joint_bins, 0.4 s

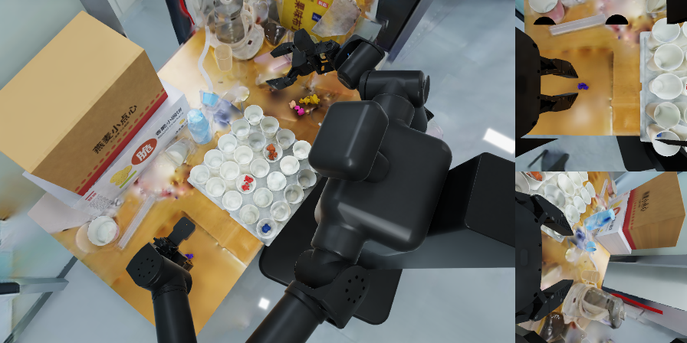R joints 27 -10 -35 -155 -7 68 42, 377 -341 162, 79 22 -57, 27 -96 -1, 108. L joints -131 69 -153 -118 14 24 -58, 369 344 74, 0 0 -100, -97 26 0, 40. Camera 135 281 1184, 11 -26 -96, -91 -41 0

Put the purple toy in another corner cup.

128 128 128 128 128 128 128 255 151 122 134 135 143 142 151 95
